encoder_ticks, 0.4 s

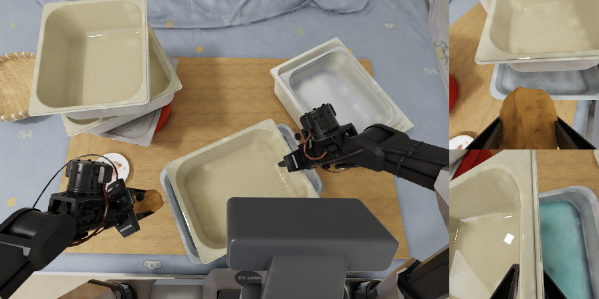R joints 31 102 -74 32 11 9, 316 -114 170, 3 42 -90, 37 -85 -38, 16. L joints -10 68 -42 30 -16 55, 210 243 201, 17 -37 -91, -91 -42 -1, 45. Camera 178 52 763, 29 0 -96, -1 -100 0
2400,3203,1201,2407,2175,2147,16,1935,2818,1571,2393,1866,2670,45

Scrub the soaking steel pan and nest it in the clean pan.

2414,3169,1118,2488,2187,2162,0,1935,2816,1572,2392,1866,2670,28
